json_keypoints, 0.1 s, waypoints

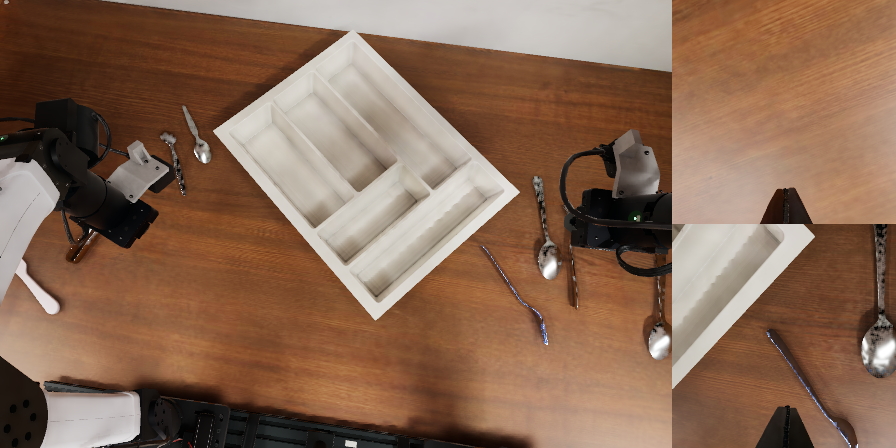R 352 -284 197, 23 21 -95, 8 -98 -19, 0. L 278 327 100, -2 -7 -100, -37 -93 7, 0. Camera 152 6 747, 26 4 -96, 15 -99 0
{"right": {"points": [324.8, -309.3, 311.0, 351.7, -274.6, 198.8, 353.3, -294.2, 195.0]}, "left": {"points": [279.7, 335.3, 219.9, 273.9, 318.1, 100.8, 281.3, 336.6, 99.5]}}

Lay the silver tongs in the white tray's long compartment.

{"right": {"points": [301.0, -312.5, 311.3, 327.1, -273.6, 200.4, 329.4, -293.0, 196.0]}, "left": {"points": [282.7, 360.4, 220.1, 271.1, 346.6, 101.0, 279.3, 364.8, 99.8]}}
